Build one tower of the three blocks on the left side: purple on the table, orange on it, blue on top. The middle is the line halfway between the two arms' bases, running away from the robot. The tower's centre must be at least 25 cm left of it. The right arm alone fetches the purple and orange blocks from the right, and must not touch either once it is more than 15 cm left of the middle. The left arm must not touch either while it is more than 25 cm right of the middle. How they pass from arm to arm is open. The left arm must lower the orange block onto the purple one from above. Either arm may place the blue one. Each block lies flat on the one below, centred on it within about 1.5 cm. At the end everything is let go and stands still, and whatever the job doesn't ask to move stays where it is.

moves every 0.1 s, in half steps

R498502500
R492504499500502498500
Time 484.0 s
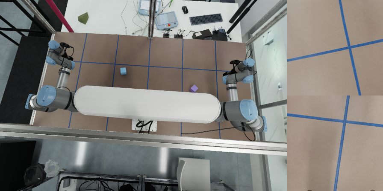C576 R713852389498600498600502507088 L304848435488599507595514473087

R484510500500506498500
R472518499498510496500
R460526499497514494500
R447532496497520492500
R435538496497524492500
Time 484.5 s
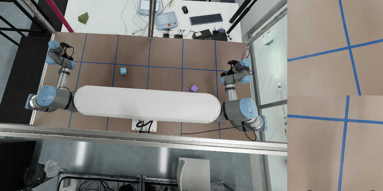C576 R710854389500600497600500502088 L304848434488599507595514473087

R425544493499526490500
R414548490499530490500
R404552487501532490500
R395554484501536490500
R387556479503538492500
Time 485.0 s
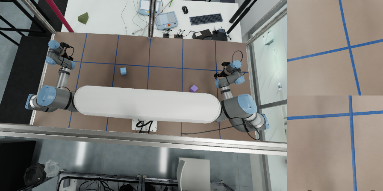C576 R696862388505600496599495485088 L304848434488599507595514473087

R380556474503540494500
R376556470505540493500
R371554465505542495500
R368552459506542497500
R368548455506544499500
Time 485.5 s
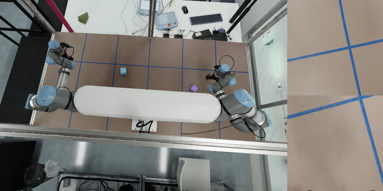C576 R677870384507600497593492464088 L304848434488599507595514473087

R367544451506544501500
R369540447506542503500
R373536445507542505500
R379532444507540505500
R386526443505538507500
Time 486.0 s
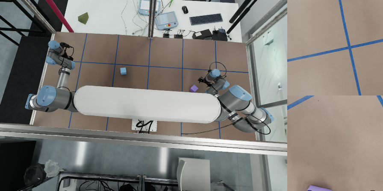C576 R658877376505600499583495445088 L304848434488599507595514473087

R395522446503536508500
R405518447503532508500
R416514452503530508500
R429510458501524506500
R442508467501520506500
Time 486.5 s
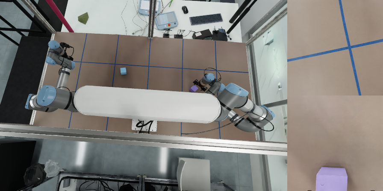C576 R645879369502600500573499432088 L304848434488599507595514473087

R459506475500514504500
R474504483500510502500
R485502490
R491500495
R496500496
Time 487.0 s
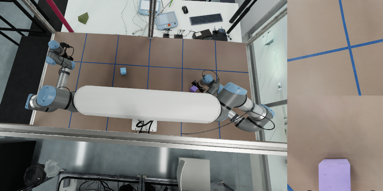C576 R641880366500600500569500428088 L304848434488599507595514473087

hold
hold
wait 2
R501522508
R501564522500498500500
R502586530
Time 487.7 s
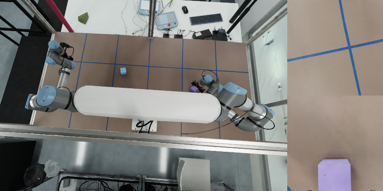C576 R640881366500600500569500428088 L304848434488599507595514473087

R499578526
R498556520
R499532512
R499516508
R498508504
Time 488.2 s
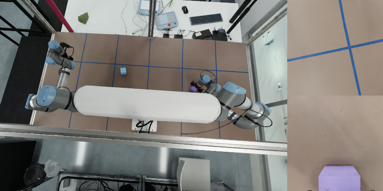C576 R640890369500600500569500428088 L304848434488599507595514473087

R498504502
hold
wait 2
R500512500
R500524500
R500526500
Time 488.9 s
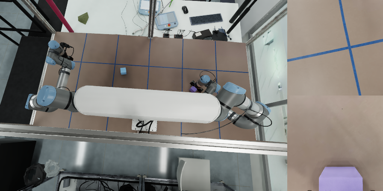C576 R640892370500600500570500428088 L304848434488599507595514473087

R500524500500498500460
R500520500500498500460
R502514500500498500460
R502508500
R502504500500500500460
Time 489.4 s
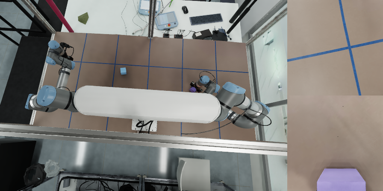C576 R640895370500600500570500429058 L304848434488599507595514473087

R500502500500500500460
R500486500500500500460
R500470500500500500460
R500436500500500500460
R502404498
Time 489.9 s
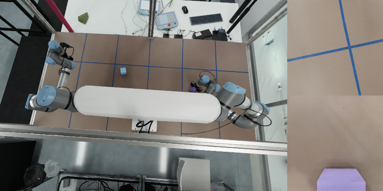C576 R640893370500600500570500429054 L304848434488599507595514473087

R496378498
R488362499
R472352503
R458348505
R447346508
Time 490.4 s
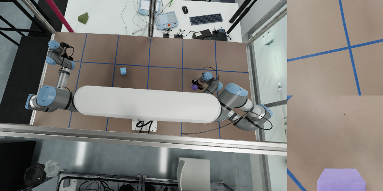C576 R637872370500600500570500429054 L304848434488599507595514473087

R439344509
R451380508
R466418504
R482452500
R492474499
